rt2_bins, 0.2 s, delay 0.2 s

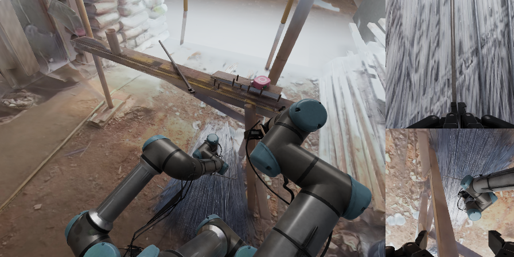R 378 -304 731, 50 0 -87, -2 100 -1, 87. L 676 -182 71, 5 -3 -100, -23 -97 2, 5. Camera -88 -45 1284, 67 0 -74, 2 -100 2

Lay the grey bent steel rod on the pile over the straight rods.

0 128 128 128 128 128 128 1 128 127 128 129 128 130 254
